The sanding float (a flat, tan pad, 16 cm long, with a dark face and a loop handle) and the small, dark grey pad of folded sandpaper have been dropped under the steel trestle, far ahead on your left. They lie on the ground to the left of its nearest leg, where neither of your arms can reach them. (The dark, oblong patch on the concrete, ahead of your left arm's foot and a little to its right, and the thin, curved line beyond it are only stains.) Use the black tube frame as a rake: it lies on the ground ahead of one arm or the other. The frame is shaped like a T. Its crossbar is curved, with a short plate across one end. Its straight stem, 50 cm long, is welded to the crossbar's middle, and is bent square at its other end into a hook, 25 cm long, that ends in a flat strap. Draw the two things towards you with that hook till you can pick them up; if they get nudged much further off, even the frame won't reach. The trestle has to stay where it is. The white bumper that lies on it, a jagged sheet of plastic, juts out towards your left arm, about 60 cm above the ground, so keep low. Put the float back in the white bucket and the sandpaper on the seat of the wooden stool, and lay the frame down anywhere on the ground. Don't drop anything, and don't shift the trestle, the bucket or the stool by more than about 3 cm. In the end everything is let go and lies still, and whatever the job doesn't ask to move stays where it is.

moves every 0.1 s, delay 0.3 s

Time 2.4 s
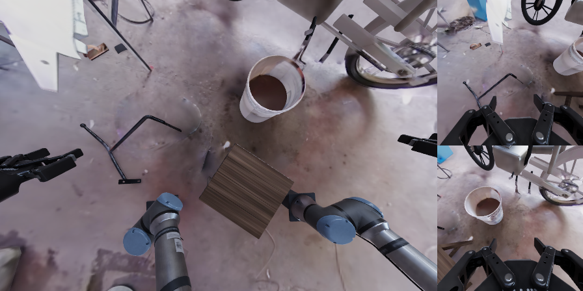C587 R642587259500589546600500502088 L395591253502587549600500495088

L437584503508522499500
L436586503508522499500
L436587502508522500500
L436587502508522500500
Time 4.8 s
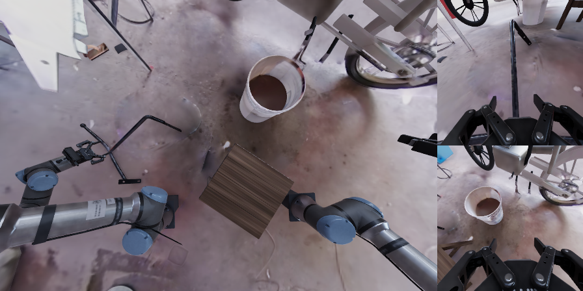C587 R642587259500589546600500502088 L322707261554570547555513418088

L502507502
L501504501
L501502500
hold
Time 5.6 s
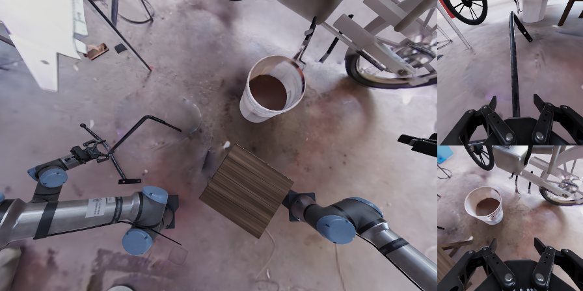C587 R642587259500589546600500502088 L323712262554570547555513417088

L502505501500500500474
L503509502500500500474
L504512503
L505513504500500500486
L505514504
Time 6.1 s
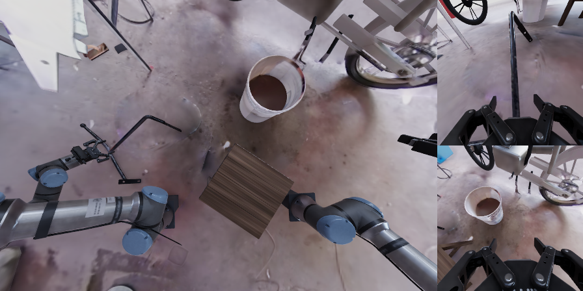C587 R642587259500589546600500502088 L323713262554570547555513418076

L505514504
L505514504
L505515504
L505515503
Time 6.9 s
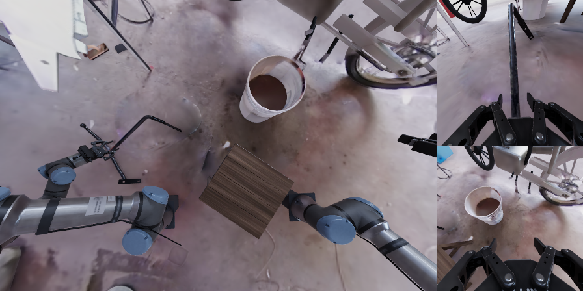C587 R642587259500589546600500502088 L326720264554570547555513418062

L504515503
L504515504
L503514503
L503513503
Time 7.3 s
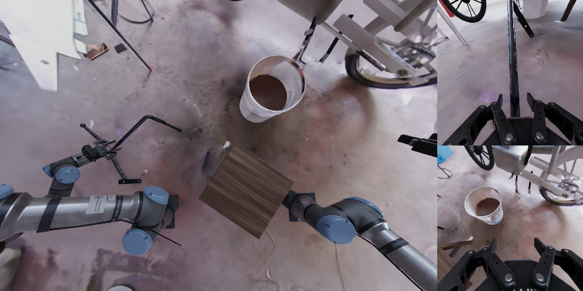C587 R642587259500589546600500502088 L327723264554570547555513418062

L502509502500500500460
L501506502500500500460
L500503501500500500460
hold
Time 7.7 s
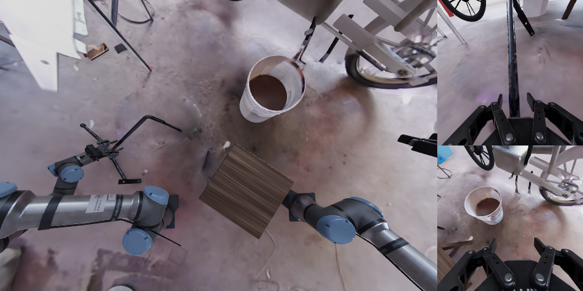C587 R642587259500589546600500502088 L328727265554569547555513418062

L499500501500500500460
L499500501500500500467
L499500500500500500477
L499500500500500500477
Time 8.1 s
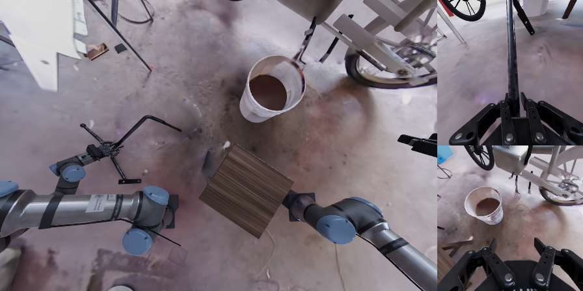C587 R642587259500589546600500502088 L328727265554569547555513418023

L499500500500500500477
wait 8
L500494500
L501488501501501499490
L505473501502501497490
L507458501503502495490
L510445502503502493490
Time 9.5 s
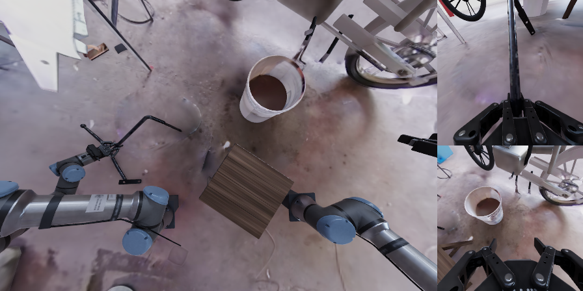C587 R642587259500589546600500502088 L328727265554569547555513418023

L513436501504502492490
L516431501504501491490
L518427501505501491490
L521426500505500491490
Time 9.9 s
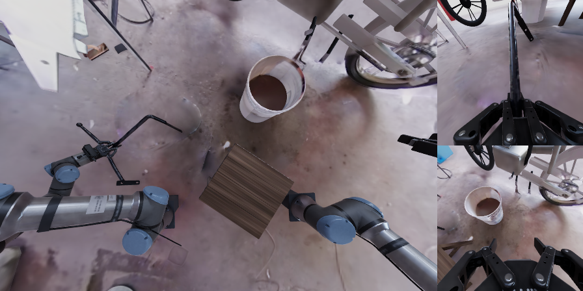C587 R642587259500589546600500502088 L331718265559566548554512417024

L524426499505499490490
L526427499504498490490
L528428498504498490490
L525433499502495490490
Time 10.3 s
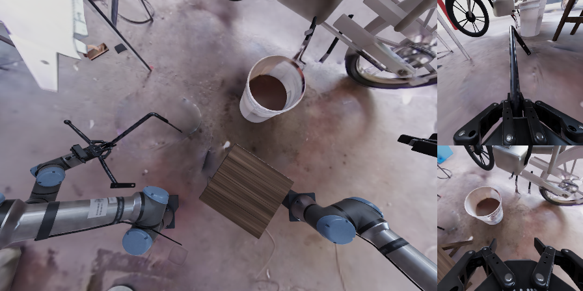C587 R642587259500589546600500502088 L335701265564559549555510417024

L522438500501493490490
L513448504497487489490
L506456506493482488490
L498465510488477486490
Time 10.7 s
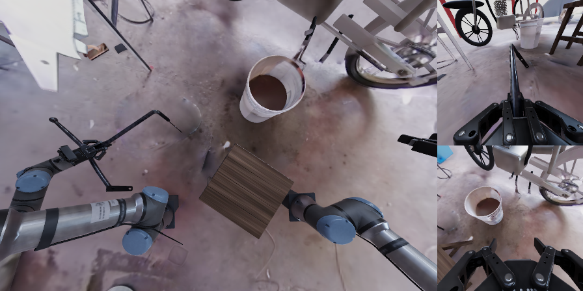C587 R642587259500589546600500502088 L342685265567552552558508419024

L492472512485473485490
L487478513483470484490
L484482514482468483490
L482487515482467483490
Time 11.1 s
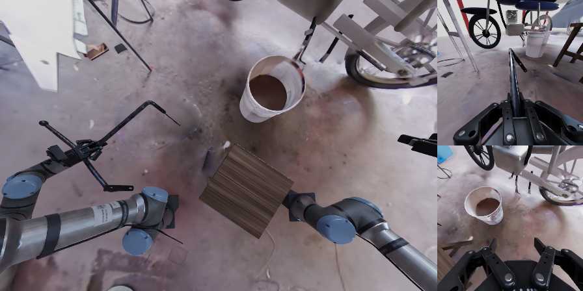C587 R642587259500589546600500502088 L343675266564549559569496428024

L481490516482467482490
L480495516483466481490
L480498516485466480490
L480502516486465480490
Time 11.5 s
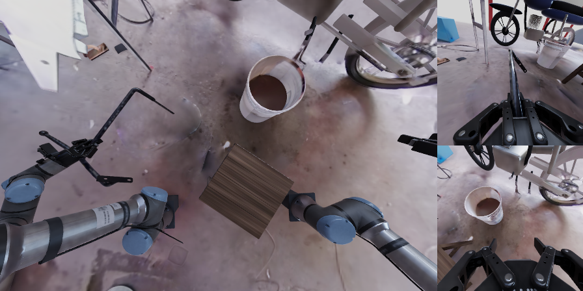C587 R642587259500589546600500502088 L340672270554551567584475451024

L479505516487465480490
L479509516489464479490
L479512516490464479490
L480515517492464479490
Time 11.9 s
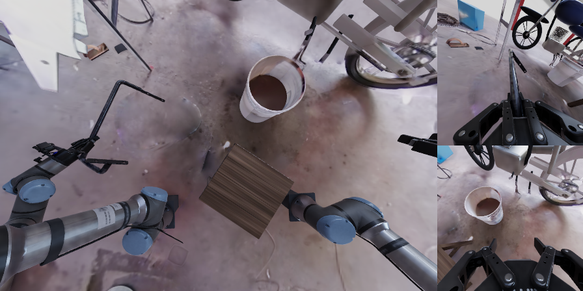C587 R642587259500589546600500502088 L335672273542553574588456481024

L480516517493463479490
L480518517494463480490
L480519517495462481490
L480520516497463482490
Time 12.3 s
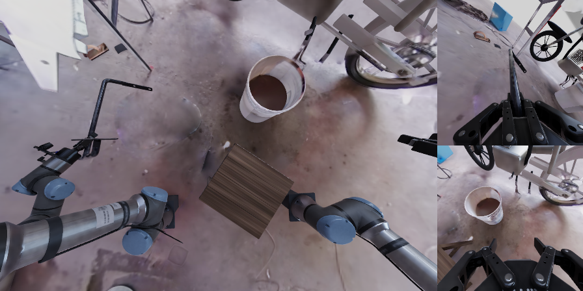C587 R642587259500589546600500502088 L330676277528554579580441511024

L480521516498464484490
L482520514500467486490
L483518513501469488490
L486515511501474490490
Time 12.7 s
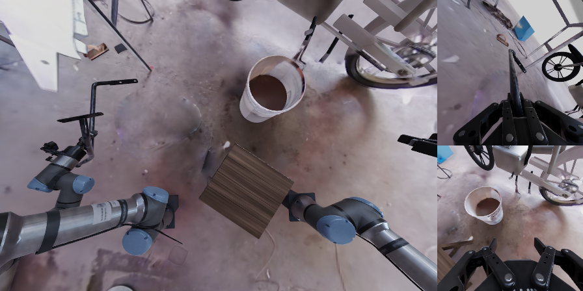C587 R642587259500589546600500502088 L325681281511555583562431537024

L488513510501478492490
L491509508501484495490
L492506506501488496490
L494503504501493498490
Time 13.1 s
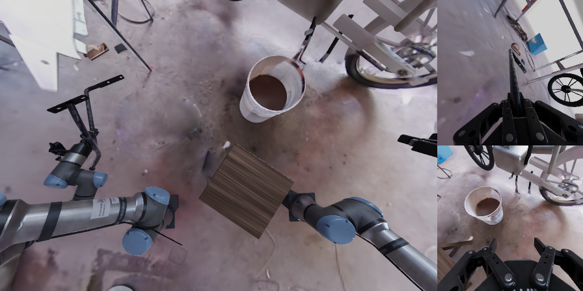C587 R642587259500589546600500502088 L322686284496555584544426550024

L496500503501496499490
L497499502
L498498502
L498498501
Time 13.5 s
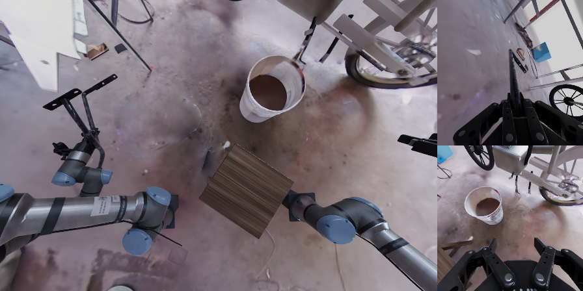C587 R642587259500589546600500502088 L320688285491555583536424554024

L498498501
L498498501
L498497501
L496497507
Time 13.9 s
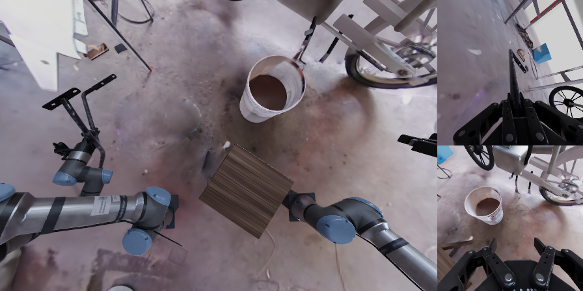C587 R642587259500589546600500502088 L320688285490554583535424554024

L494496513
L487494530501500500490
L481492546502500500490
L473490566503501499490
L466488583503501498490
L461487593504501498490
L457487599504501498490
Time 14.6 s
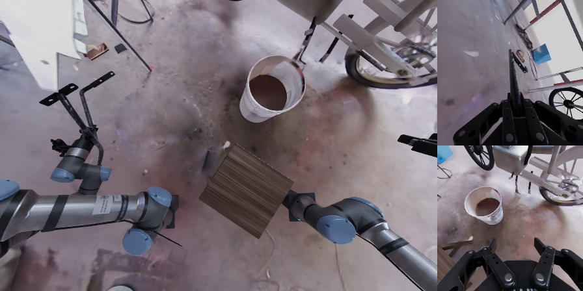C587 R642587259500589546600500502088 L317687293490554584535423553024

L454488600503501498490
L452490599503501499490
L449492596
L448494594
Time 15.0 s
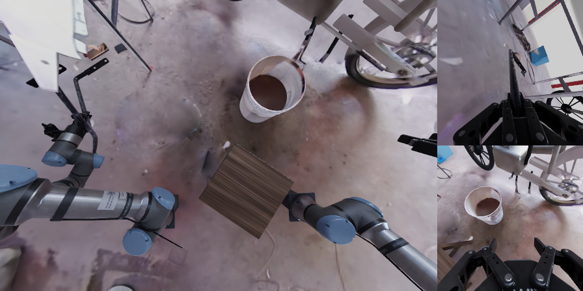C587 R642587259500589546600500502088 L307685315492551585534421551024

L446496591
L445497589
L447499583
L450500577
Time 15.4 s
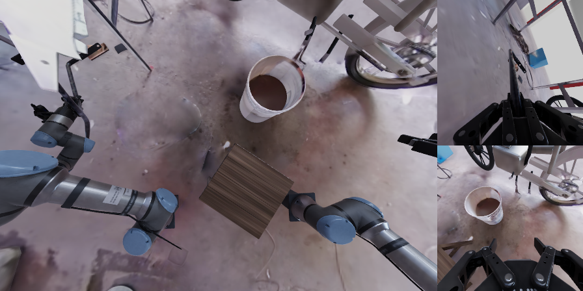C587 R642587259500589546600500502088 L295684338493550586534420549024

L459511562499500499490
L467521550498500499490
L477534534496500498490
L485543523495500498490
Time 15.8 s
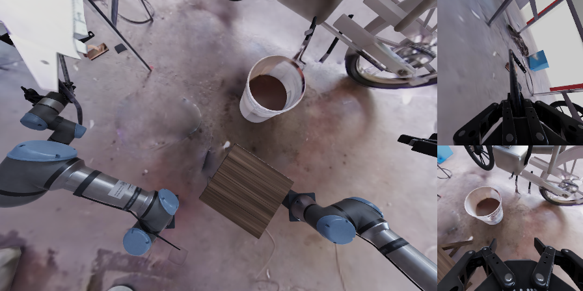C587 R642587259500589546600500502088 L283685358493550586534420549024

L491544515495500498490
L494543509496500499490
L496534506497500499490
L498526504
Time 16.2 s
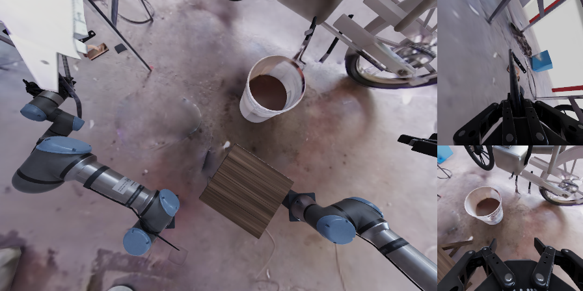C587 R642587259500589546600500502088 L277694366494553584532421552024

L499516502
L499508502
L499504501
hold
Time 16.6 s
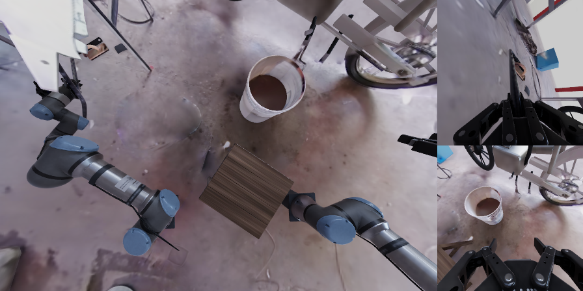C587 R642587259500589546600500502088 L277702367494555583531422554024

hold
hold
L499498501
hold
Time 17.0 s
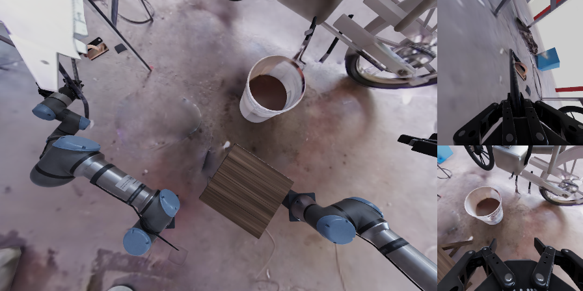C587 R642587259500589546600500502088 L277704367495556583531422554024

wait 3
L501499494500501500490
L501499488500502500490
L501499477500503500490
L500497468500504501490
L498496459501505501490
L496496452501506501490
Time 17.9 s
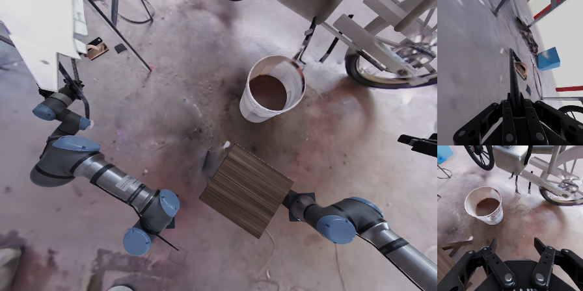C587 R642587259500589546600500502088 L277704366495556583532422554024

L492496444501507500490
L489495439501508500490
L485495433501508500490
L482496429500509500490
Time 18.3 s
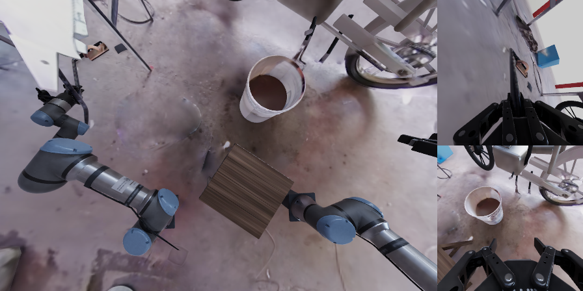C587 R642587259500589546600500502088 L276704356499556583535422553024

L480496426500509500490
L479496423500510500490
L480496422500510500490
L481497421501509500490
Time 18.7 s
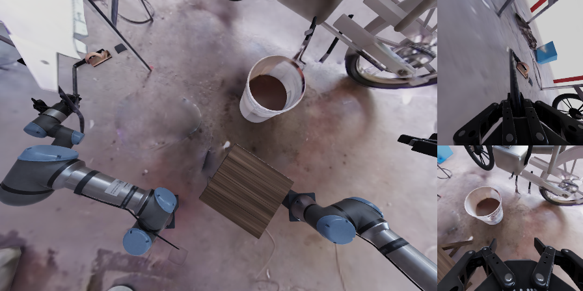C587 R642587259500589546600500502088 L272704340505556583538422550024

L484497420501508500490
L486497420501507500490
L490496420501506500490
L494496419501505500490
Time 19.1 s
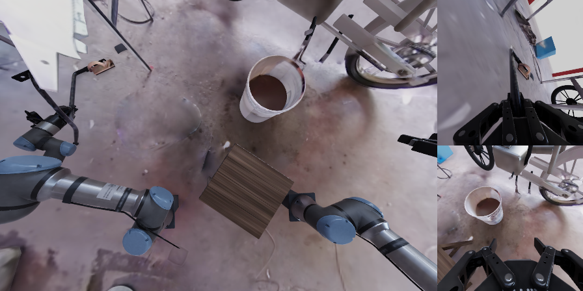C587 R642587259500589546600500502088 L267704321511556582542423547024

L498496419501504499490
L502497419501503499490
L505497419
L507497418
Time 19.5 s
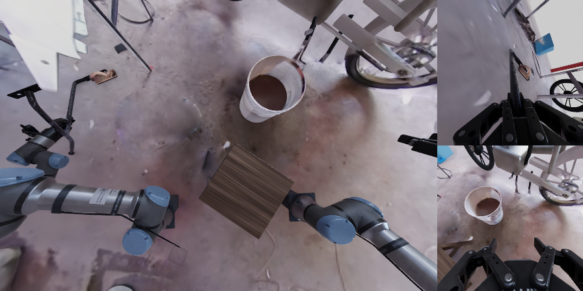C587 R642587259500589546600500502088 L264704302515556582545423545024

L508497418
L509497418
L510497418500501500490
L510497418
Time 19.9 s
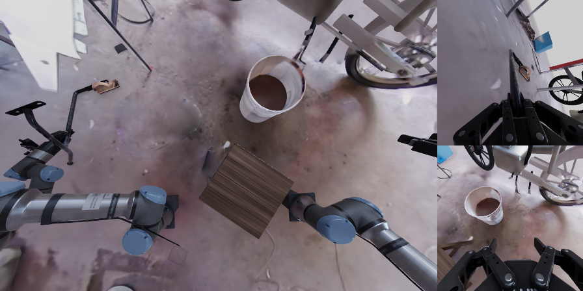C587 R642587259500589546600500502088 L265704282517556581545422544024

L510498422
L509498426
L508498435
L507498444
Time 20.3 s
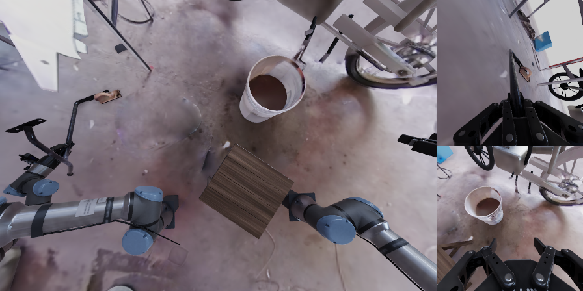C587 R642587259500589546600500502088 L267704263517556581545422543024

L506498457
L505498468
L503498480
L502498488
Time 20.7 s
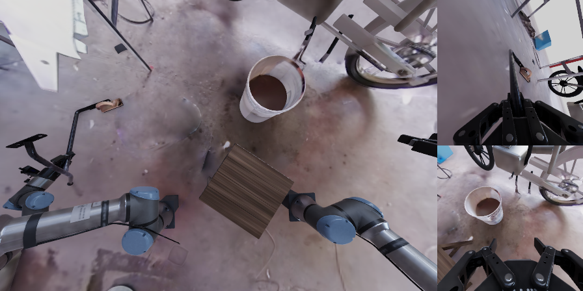C587 R642587259500589546600500502088 L268703248518556581546422543024

L502499494
L501499497
L501499498
L501499499
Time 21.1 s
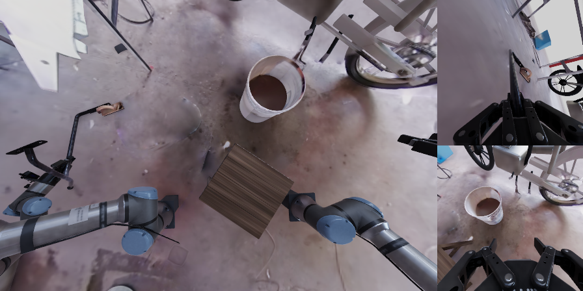C587 R642587259500589546600500502088 L269703243518556581546422543024

L501499499
hold
L500496504
L498493509
L496485522
L493478535
L504475550
L516475562500499500490
L533477573499498500490
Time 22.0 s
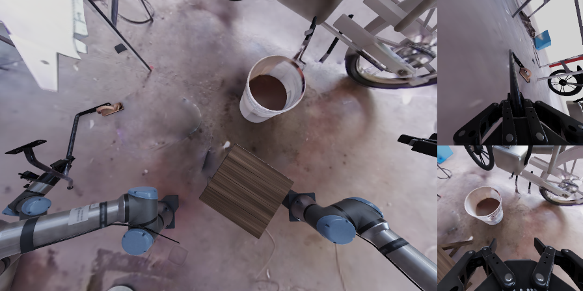C587 R642587259500589546600500502088 L268702246518556581545422544024

L546479580
L555480585499497500490
L560481587499497500490
L563481589498496500490
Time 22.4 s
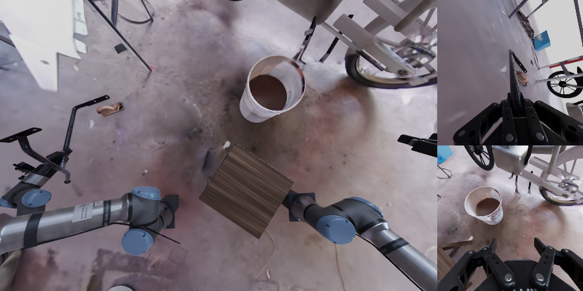C587 R642587259500589546600500502088 L273696261517556581545423545024

L564481589498496500490
L565482589498496500490
L565482589498497500490
L565482589498497500490
